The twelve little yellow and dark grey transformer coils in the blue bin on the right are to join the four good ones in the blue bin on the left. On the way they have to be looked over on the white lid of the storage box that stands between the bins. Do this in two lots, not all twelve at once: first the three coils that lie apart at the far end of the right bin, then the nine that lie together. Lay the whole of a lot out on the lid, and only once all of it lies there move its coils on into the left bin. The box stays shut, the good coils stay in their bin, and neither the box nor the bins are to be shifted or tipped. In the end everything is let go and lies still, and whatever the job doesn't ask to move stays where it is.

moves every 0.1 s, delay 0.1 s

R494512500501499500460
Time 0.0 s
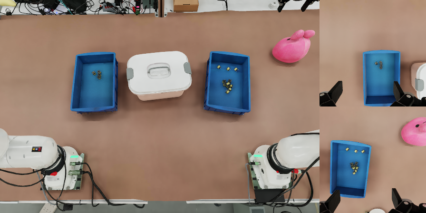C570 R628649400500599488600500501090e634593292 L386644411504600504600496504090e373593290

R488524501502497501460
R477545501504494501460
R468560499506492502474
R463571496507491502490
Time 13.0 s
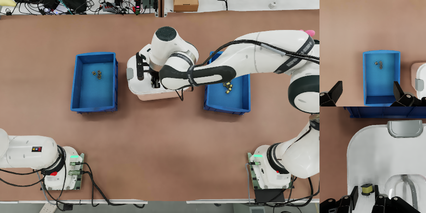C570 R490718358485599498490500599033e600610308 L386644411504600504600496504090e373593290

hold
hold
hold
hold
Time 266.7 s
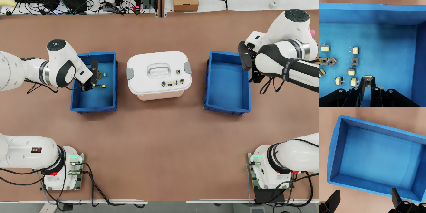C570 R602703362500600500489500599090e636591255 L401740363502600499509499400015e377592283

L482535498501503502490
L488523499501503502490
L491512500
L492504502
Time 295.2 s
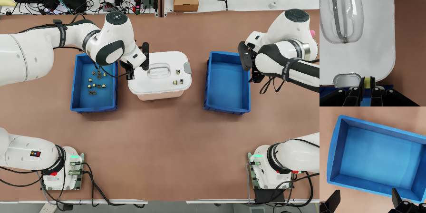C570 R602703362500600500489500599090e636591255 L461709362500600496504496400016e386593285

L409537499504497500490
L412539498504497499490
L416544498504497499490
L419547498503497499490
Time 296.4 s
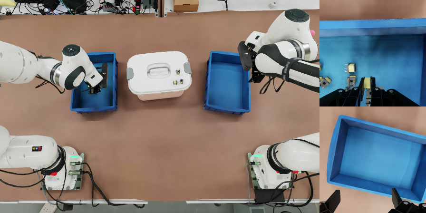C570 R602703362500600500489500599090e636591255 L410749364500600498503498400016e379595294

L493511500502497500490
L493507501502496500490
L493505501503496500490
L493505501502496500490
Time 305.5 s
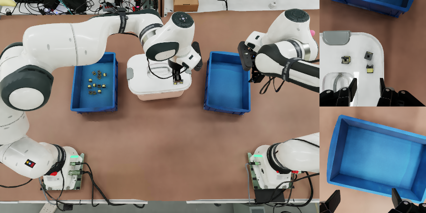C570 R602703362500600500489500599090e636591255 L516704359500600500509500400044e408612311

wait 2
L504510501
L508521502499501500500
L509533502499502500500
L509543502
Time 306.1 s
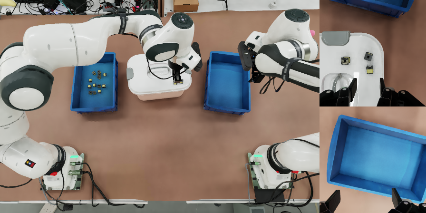C570 R602703362500600500489500599090e636591255 L516705359500600500508500400044e408612311

L510544502
L510540501
L508527500
L506516500
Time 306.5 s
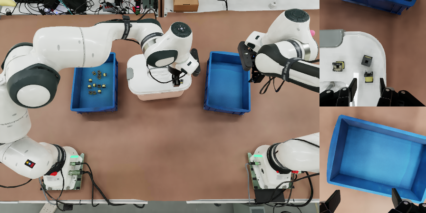C570 R602703362500600500489500599090e636591255 L516716359500600499507499400044e410615314

L505508500
L505504501
L505504501
L505504501
L505504501
L505504501
L505504501
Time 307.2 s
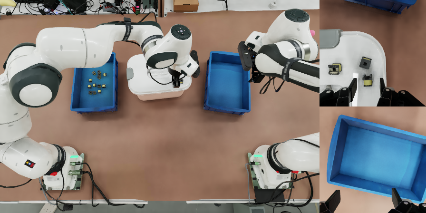C570 R602703362500600500489500599090e636591255 L516718359500600499507499400044e410616314

L505504501
L504503502
L504502502
L504501503
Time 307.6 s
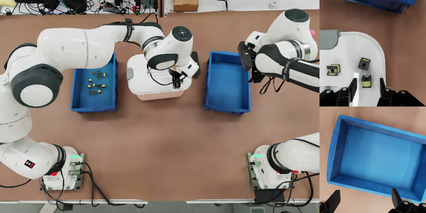C570 R602703362500600500489500599090e636591255 L517719359500600500507500400044e411616314

L504499502
L503499502500501500460
L501499500500501500460
L500499499500501501460
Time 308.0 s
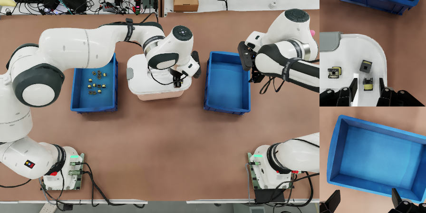C570 R602703362500600500489500599090e636591255 L518719359500600500507500400034e411617315

L498499499500501501474
L498499499500501501487
L497499500500500501487
L497499500500500501487
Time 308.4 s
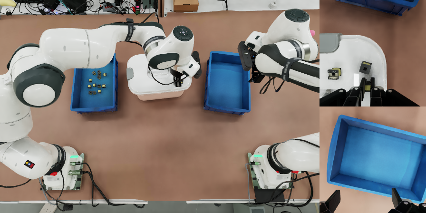C570 R602703362500600500489500599090e636591255 L518719359500600500506500400014e412617315

L498499500
hold
hold
hold
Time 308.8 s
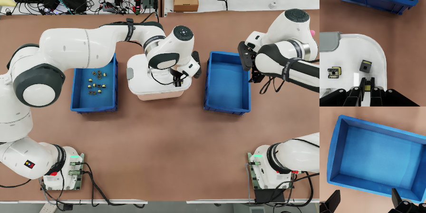C570 R602703362500600500489500599090e636591255 L518719359499600500507500400014e411617315

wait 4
L498488500
L496477500
L483460501
L469446499
L445447497
L425453495
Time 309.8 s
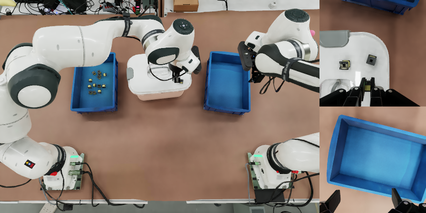C570 R602703362500600500489500599090e636591255 L514707362499600501507501400014e407612311

L406473494
L396490491
L395506490
L396516489
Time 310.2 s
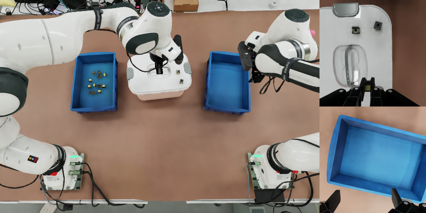C570 R602703362500600500489500599090e636591255 L493699364499600499506499400014e396602302

L399524489
L401529491
L404533492
L406536493
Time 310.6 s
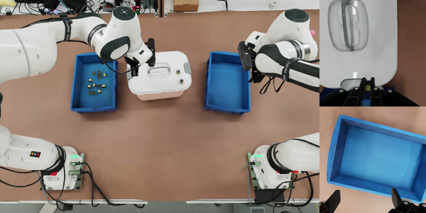C570 R602703362500600500489500599090e636591255 L466705364498600498505498400013e387594288

L410541494502499498490
L413545494502498498490
L418552494502498498490
L422557493502498498490
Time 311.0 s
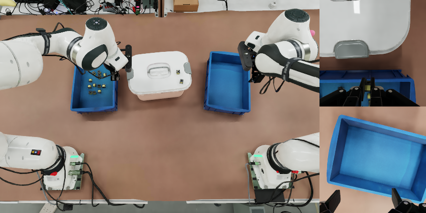C570 R602703362500600500489500599090e636591255 L442717365498600499505499400013e383592280

L432562493
L440566493
L456565494
L468565495
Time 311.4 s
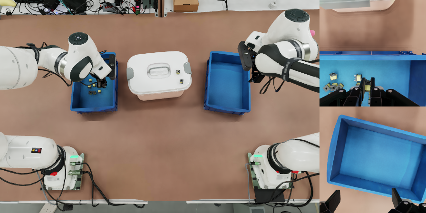C570 R602703362500600500489500599090e636591255 L422733365499600500506500400013e381592283

L482556496
L490548496
L495535496
L497523497
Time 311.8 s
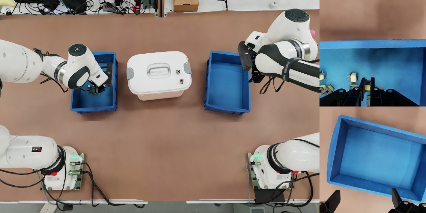C570 R602703362500600500489500599090e636591255 L416748365499600500504500400013e380595295

L498514498
L498510500
L498508500
L498508499
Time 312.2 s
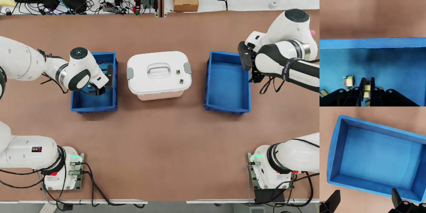C570 R602703362500600500489500599090e636591255 L416752364499600499504499400014e379597300

L499508498
L500507498
L500507498
L500506498
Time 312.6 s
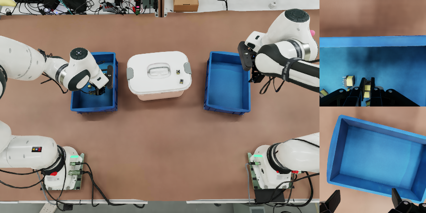C570 R602703362500600500489500599090e636591255 L415753364499600500504500400014e379597301

L500506498
L500505497
L500504497500499500520
L499502497500499500520
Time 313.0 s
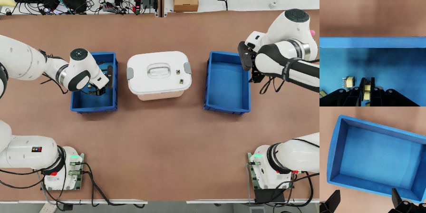C570 R602703362500600500489500599090e636591255 L416754365500600500506500400014e379598302

L499500497500500500520
L499499498500500500510
L499498498
L499498498
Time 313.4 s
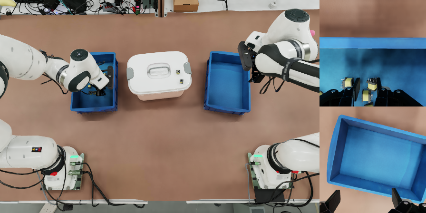C570 R602703362500600500489500599090e636591255 L416755364500600500506500400033e379598303

L499498498
L499498498
L499498499
L499498499
L499498500
L499498500
L499497500
L499497500
L499498500
L499498500
L499498499
hold
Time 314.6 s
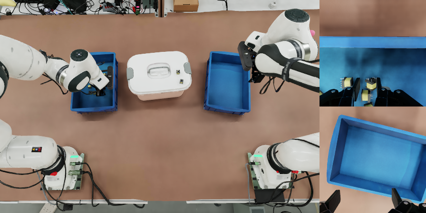C570 R602703362500600500489500599090e636591255 L416755364500600500506500400033e379598302

hold
hold
hold
hold
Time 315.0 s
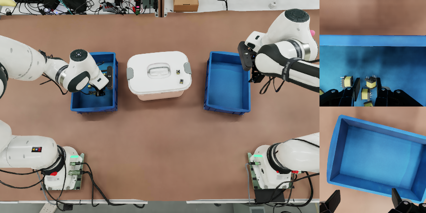C570 R602703362500600500489500599090e636591255 L415754364500600500507500400033e379598302

hold
L502486501
L503471501
L511448502500501501510
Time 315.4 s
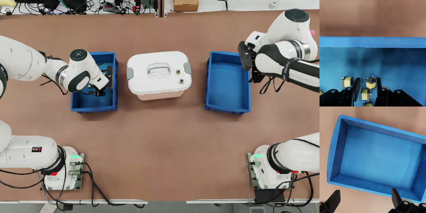C570 R602703362500600500489500599090e636591255 L416753364501600500507500400033e379597300

L517429503501501502510
L532420505501501502510
L544418507
L558425508
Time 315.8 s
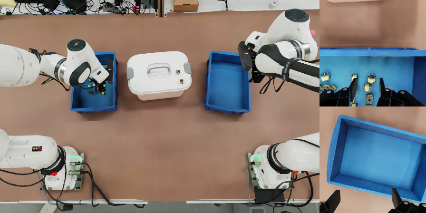C570 R602703362500600500489500599090e636591255 L423733364500600500506500400044e381592284

L568434509
L577446511
L582455513
L586463515497498500500
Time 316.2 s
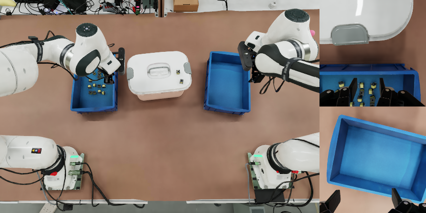C570 R602703362500600500489500599090e636591255 L440715365500600502504502400044e383591275

L588470518497498500500
L591478522497498501500
L593484525496498500500
L595490527496498500500
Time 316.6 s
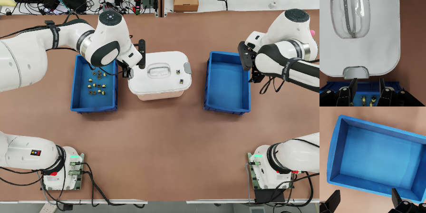C570 R602703362500600500489500599090e636591255 L464702365500600504503504400044e386593282

L596494528496498500500
L597499529496497501500
L597503529496497501500
L593511530497496501500
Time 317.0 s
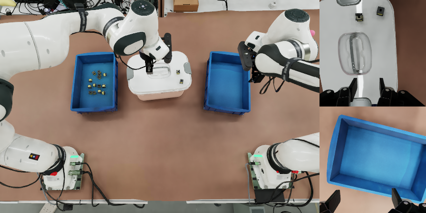C570 R602703362500600500489500599090e636591255 L491696366501600502501502400044e393600299

L588518531498496502500
L568528531498495502500
L552535529499495503500
L530532527500494503500
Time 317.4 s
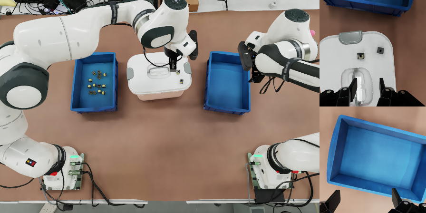C570 R602703362500600500489500599090e636591255 L515697368503600500499500400044e407612312

L514525526501494503500
L504517523502494503500
L499512522502495504500
L497511520503495504500
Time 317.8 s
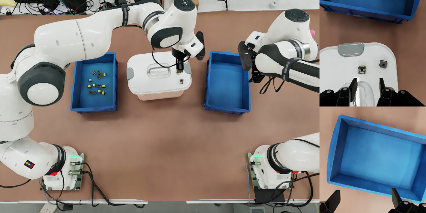C570 R602703362500600500489500599090e636591255 L521701370503600497500497400044e413619316

L497512519503495504500
L501513515502496503500
L503510511501497501500
L504505507
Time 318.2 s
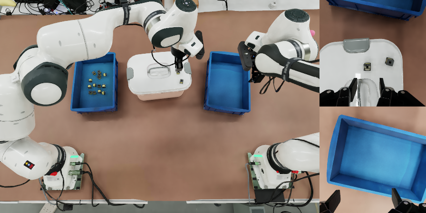C570 R602703362500600500489500599090e636591255 L519703373500600500503500400044e414621317

L503500504
L501496502
L499495500
L498495499
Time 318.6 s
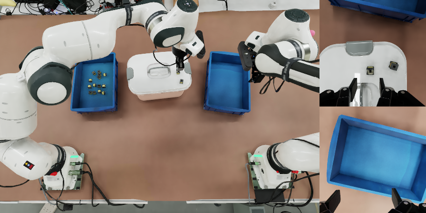C570 R602703362500600500489500599090e636591255 L521705375500600500505500400044e415623318

L498497498
L497498498
L497499498
L497499498
L497499498
L497499498
L497499498
